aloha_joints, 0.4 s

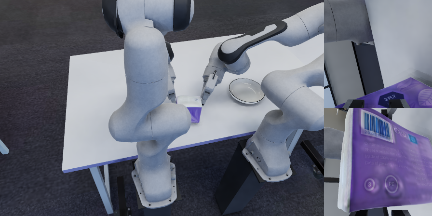R joints -75 53 85 -161 -5 130 13, 196 -15 111, -67 52 -53, 52 -18 -84, 22. L joints -4 5 -12 -147 -21 96 -41, 219 111 106, -84 -13 -52, 54 -21 -82, 22. Camera -426 304 827, 65 -14 -75, -21 -98 0
[-0.068, 0.086, -0.213, -2.570, -0.360, 1.671, -0.714, 0.29, -1.314, 0.925, 1.489, -2.816, -0.080, 2.269, 0.222, 0.28]

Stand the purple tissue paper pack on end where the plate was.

[-0.073, 0.212, -0.211, -2.485, -0.359, 1.633, -0.754, 0.28, -1.244, 0.945, 1.400, -2.793, -0.064, 2.276, 0.209, 0.28]
